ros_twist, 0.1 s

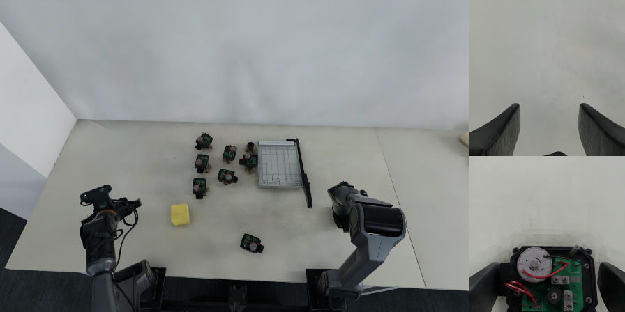R 258 -401 -6, 1 -36 -93, -100 -1 -1, 77. L 197 386 171, 58 28 -77, 44 -90 -1, 46. Camera -94 -2 937, 54 2 -84, 4 -100 0

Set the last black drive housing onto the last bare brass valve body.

right_twist: {linear: {x: 0.005, y: -0.004, z: 0.008}, angular: {x: -0.04, y: -0.04, z: 0.01}}
right_gripper: {position: 0.051}
left_twist: {linear: {x: 0.000, y: 0.000, z: 0.000}, angular: {x: 0.00, y: 0.00, z: 0.00}}
left_gripper: {position: 0.045}
